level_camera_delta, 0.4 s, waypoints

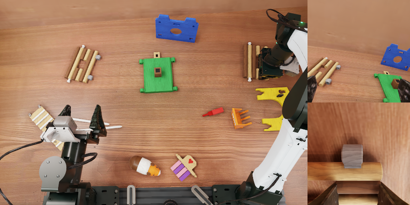R 374 769 378, 1 100 0, -14 0 -99, 40. L -219 585 186, 8 3 100, 98 -18 -7, 91. Camera 786, -4 94 33, 100 4 0

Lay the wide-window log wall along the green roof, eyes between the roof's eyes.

R487470506502488499460 L500500500
